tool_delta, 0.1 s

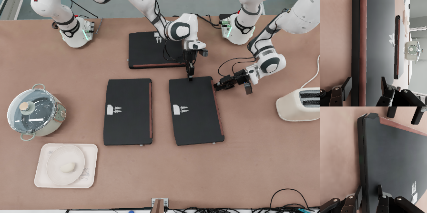R 161 1028 549, 7 70 -71, 6 -71 -70, 32. L 308 1011 480, -87 45 -22, -45 -89 -5, 57. Camera 1052, -2 94 34, 100 2 0

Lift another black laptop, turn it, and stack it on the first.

R499519488500500500468 L500499501499500500499
